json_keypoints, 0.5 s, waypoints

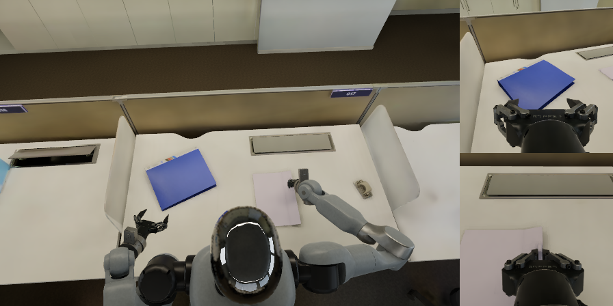R 503 -325 38, 56 -1 -83, 0 -100 1, 9. L 308 333 199, 80 -23 -55, -28 -96 -1, 102. Camera -108 33 1344, 52 -2 -85, -5 -100 0
{"right": {"points": [435.0, -323.9, 136.8, 502.6, -310.3, 37.6, 502.6, -338.9, 37.8]}, "left": {"points": [211.5, 361.2, 264.3, 290.6, 274.6, 198.3, 325.2, 391.4, 199.0]}}

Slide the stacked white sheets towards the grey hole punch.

{"right": {"points": [483.6, -346.0, 126.2, 553.8, -346.9, 28.4, 550.8, -366.7, 28.5]}}
